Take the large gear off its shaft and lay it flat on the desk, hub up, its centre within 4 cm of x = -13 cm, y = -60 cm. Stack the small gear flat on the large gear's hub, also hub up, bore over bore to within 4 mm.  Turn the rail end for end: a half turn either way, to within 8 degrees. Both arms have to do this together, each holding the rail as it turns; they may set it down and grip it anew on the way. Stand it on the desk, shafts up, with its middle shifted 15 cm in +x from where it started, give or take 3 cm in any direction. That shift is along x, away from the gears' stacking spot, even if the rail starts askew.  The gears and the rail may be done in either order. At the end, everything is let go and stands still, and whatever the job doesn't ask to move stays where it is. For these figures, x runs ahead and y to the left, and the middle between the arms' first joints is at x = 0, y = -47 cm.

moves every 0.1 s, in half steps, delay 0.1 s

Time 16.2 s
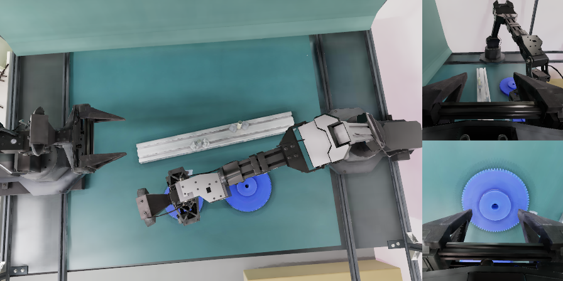C577 R474737260489599496468500595073 L448671292600502508508502400073

R499492498
R499494498
hold
hold
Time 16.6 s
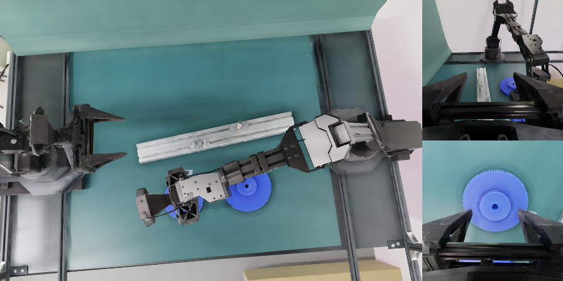C577 R474736259488599496468500595073 L448671292600502508508502400073

hold
R500506500
R500514500
R500520500
R502526501
R507532504
R509536504
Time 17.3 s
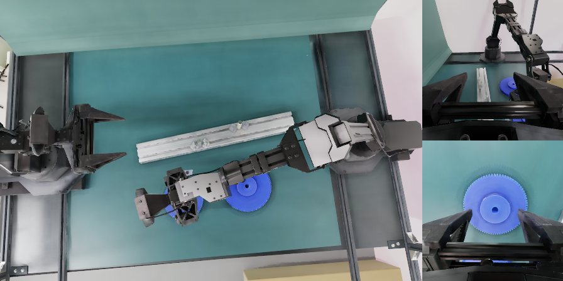C577 R473736259485599495468500595073 L448671292600502508508502400073

R511540503500500494500
R511544503500500494500
R512542505502500491500
R512540507502500491500
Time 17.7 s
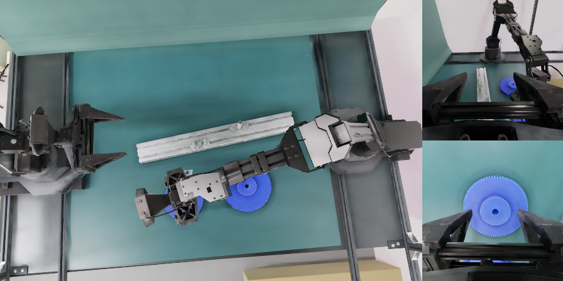C577 R472737259484599494468500595073 L448671292600502508508502400073

R512536507502500491500
R512534507502500493500
R514534505502500491500
R512534507502500493500
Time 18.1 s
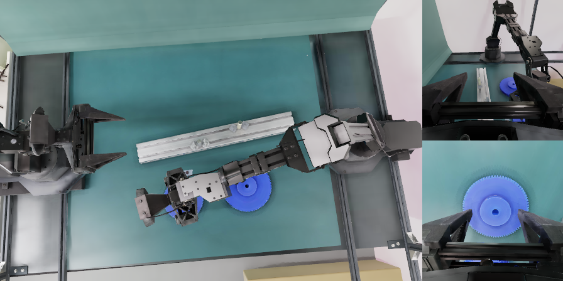C577 R472738259485599494468500595073 L448671292600502508508502400073

R510528506502500493500
R505516503
R503510503
hold
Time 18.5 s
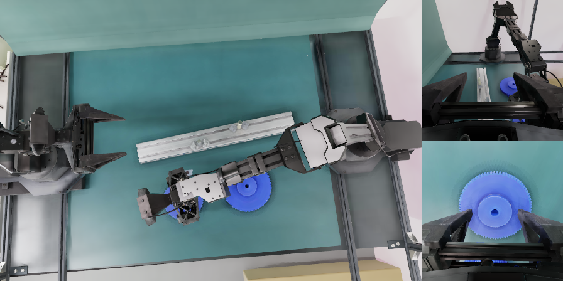C577 R474742259488599495468501595073 L448671292600502508508502400073

hold
hold
R500500500500500500460
R501500498500498500460
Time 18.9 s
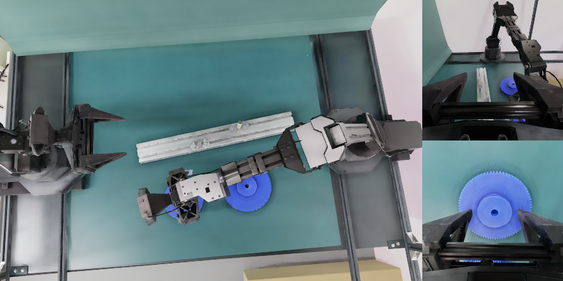C577 R474742260488599495468501595066 L448671292600502508508502400073

R502500499500498500460
R500498500500500500460
R500500500500500500460
R499500498500500500460
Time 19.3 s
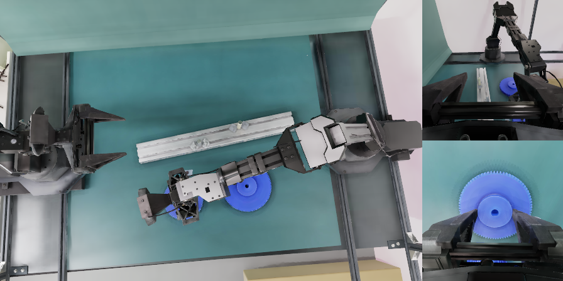C577 R474742259488599495468501595055 L448671292600502508508502400073

R496470499499500502490
R490440494498500507490
R513412494500498506490
R533388491498496507490
R551392499498496507490
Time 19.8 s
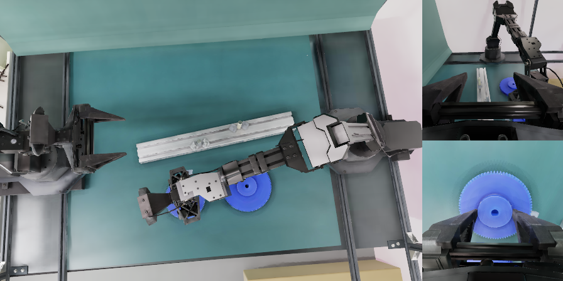C577 R476737260490599496468500595055 L448671292600502508508502400073

R566416501497496505490
R569436502497496505490
R573452503498496507490
R576462505498496507490
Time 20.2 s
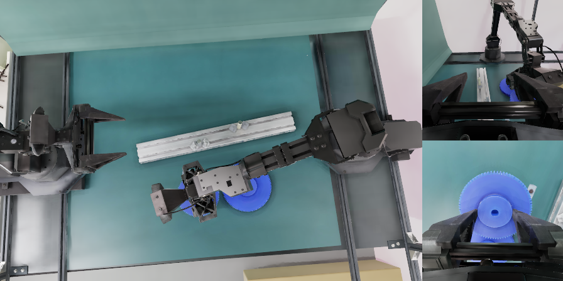C577 R487727262490599496466500594055 L448671292600502508508502400073

R576470505498496507490
R576478507497496505490
R577484509497496505490
R577490509
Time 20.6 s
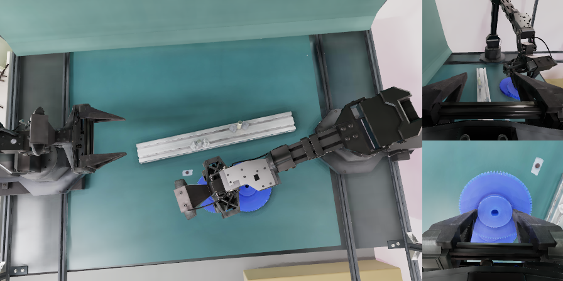C577 R501724265489599495464500593055 L448671292600502508508502400073

R577496509497494503490
R579502508499494502490
R572504508
R548502502
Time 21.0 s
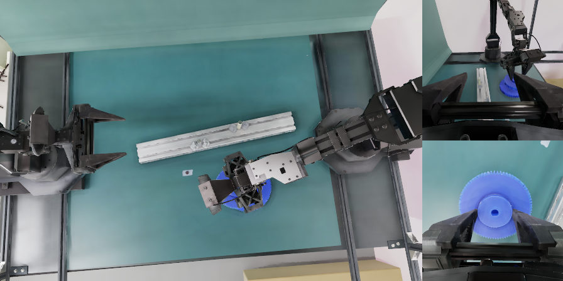C577 R515725268488599495462500592055 L448671292600502508508502400073

R527514499
R515526500
R512532499
R510530497
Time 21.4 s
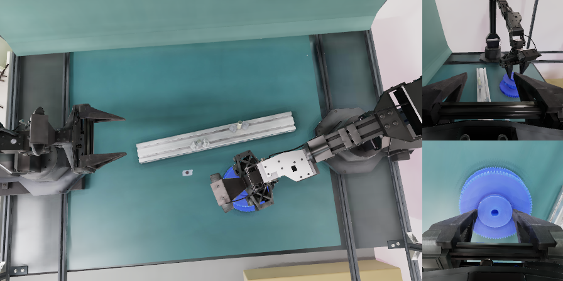C577 R520728269488599494461500592055 L448671292600502508508502400073

R507526496
R508526498
R510524497
R508524498501500496490
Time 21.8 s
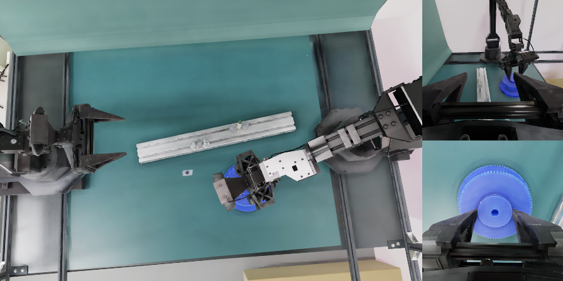C577 R521731269486599494461500592055 L448671292600502508508502400073

R508524498
R508522498
R505518497
R503512497
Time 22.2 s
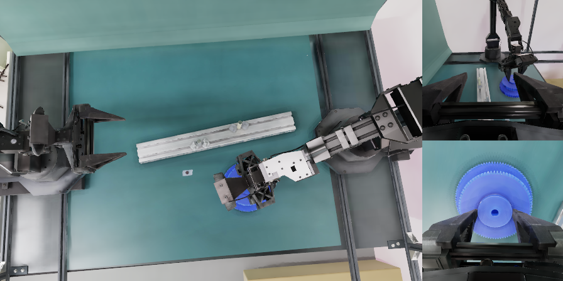C577 R522734270487599495461500592055 L448671292600502508508502400073

R503508495
R503508497
R503508495
R503510497
R501506496
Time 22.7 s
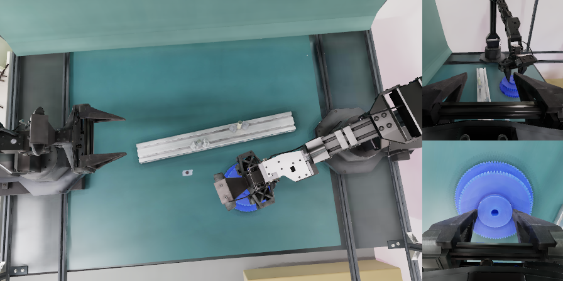C577 R522735270488599495461500592055 L448671292600502508508502400073

R501502496
R503502497
hold
hold
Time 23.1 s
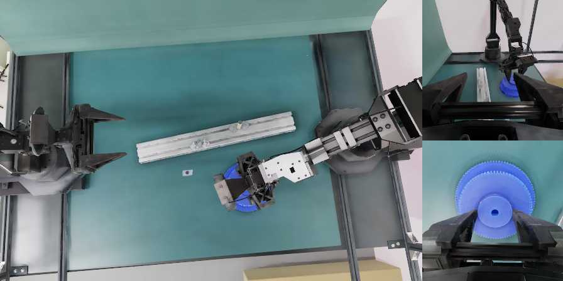C577 R522735269488599495461500592055 L448671292600502508508502400073

hold
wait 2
R500500500500500500519
R501500502500500500519
R498500501500500500516
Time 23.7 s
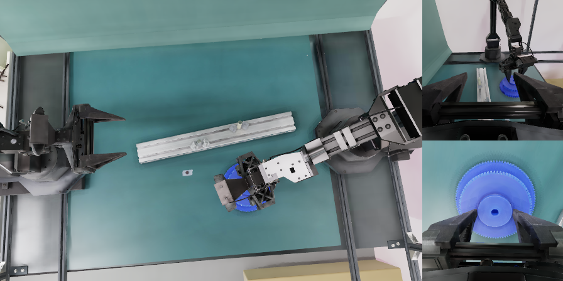C577 R522735269488599495461500592064 L448671292600502508508502400073

hold
R495484497499500502500 L502514501498500509500
R486468495498500507500 L505526503499500519500
R487454497498498507500 L507540504496500530500
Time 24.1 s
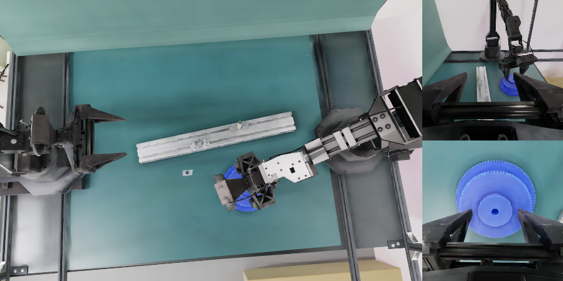C577 R523735269489599495461501592073 L448673292600506507507502400073

R487444497498498507500 L512546507495500536500
R500448516501498502500 L512548507494500539500
R514452536 L513548509494500541500
R518462553502500499500 L513546509494500541500
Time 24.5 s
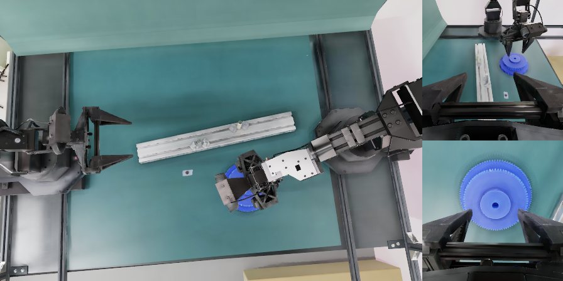C577 R523728270488599494460500591073 L450684293595529508508501400073

R522472567504504499500 L512546507492498539500
R527482570503506497500 L512544507489496538500
R529486569503504497500 L514546507492496539500
R527490571503506497500 L513544509494496539500
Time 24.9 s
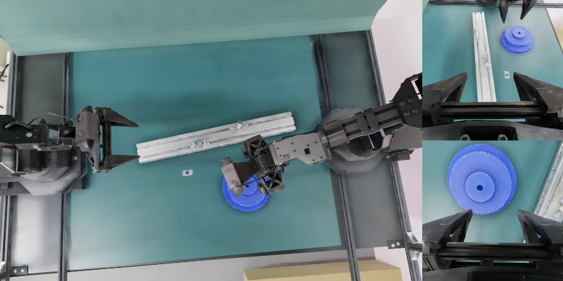C577 R527724280489599496461499592073 L451694294584554507509498400073

R527494571503508497500 L512544507496496538500
R529496569501508498500 L513544509496496538500
R531498570503510497500 L512544507496496538500
R530500568503510497500 L512544507494496539500
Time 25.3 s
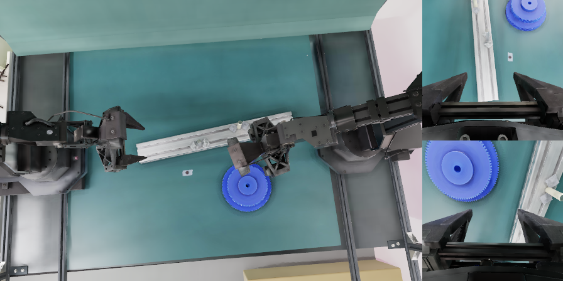C577 R532723292490599498465499594073 L453705295567574506512497401073

R530502568503510497500 L512544507494496539500
R529504569501512498500 L512542507494494539500
R529506569501514496500 L512542507496494538500
R528510567501514496500 L512542507496496538500
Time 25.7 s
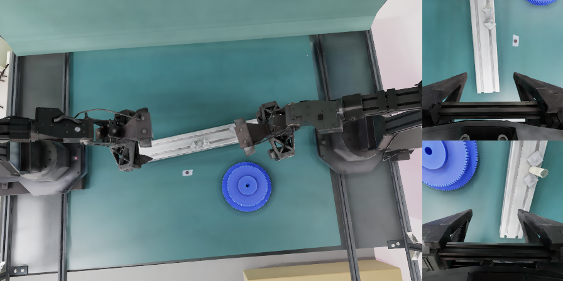C577 R537723303491600500471498596073 L454716296544590504515497401073

R530512567501516496500 L512542507496496538500
R528524559501512496500 L512538507495496535500
R522530546500510494500 L510530508497496530500
R520534536500506494500 L510522508498494523500
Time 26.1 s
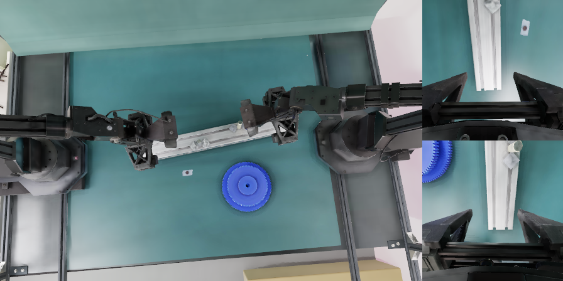C577 R541726314493600501479498598073 L455726297520598502518498402073

R512524522 L509506504499496511500
R507522511 L507506502500498506500
R505526505 L507506502499498504500
R505526503 L507506502
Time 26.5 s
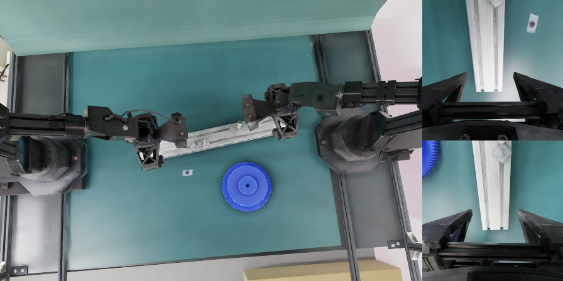C577 R542730317495600501481498598073 L455731297510600501519499402073

R505524503 L507504502501498502500
R505522503 L507502504
R503522503499498496500 L507500502500498500500
R505522503 L509500502500498500500
